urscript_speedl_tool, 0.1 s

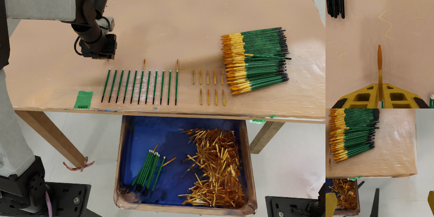R 381 251 329, 4 89 46, 100 0 -7, 94. L -195 523 531, 5 94 33, 100 -3 -8, 4. Camera 561, -3 84 53, 100 4 0

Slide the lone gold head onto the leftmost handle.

speedl(in_tool([0.000, 0.000, 0.000, 0.00, 0.00, 0.00]), a=5) # right
rq_move(0) # right
speedl(in_tool([-0.003, 0.015, 0.015, 0.00, 0.03, -0.02]), a=5) # left
rq_move(255) # left
